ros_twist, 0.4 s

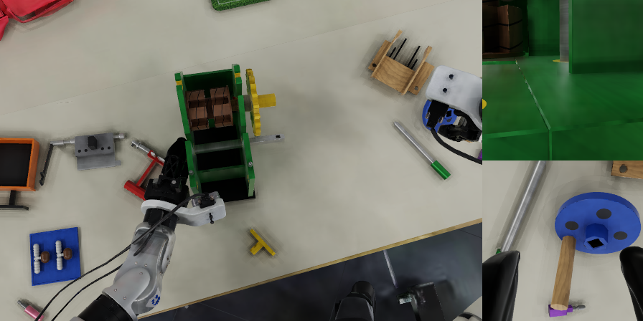R 309 -342 117, 29 7 -95, 74 -65 18, 50. L 376 62 71, 85 -47 -24, -23 6 -97, 32. Camera 149 32 835, 24 -7 -97, -27 -96 0

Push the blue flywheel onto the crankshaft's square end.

right_twist: {linear: {x: 0.005, y: -0.028, z: -0.005}, angular: {x: -0.10, y: 0.05, z: -0.21}}
right_gripper: {position: 0.050}
left_twist: {linear: {x: 0.000, y: 0.000, z: 0.000}, angular: {x: 0.00, y: 0.00, z: 0.00}}
left_gripper: {position: 0.000}
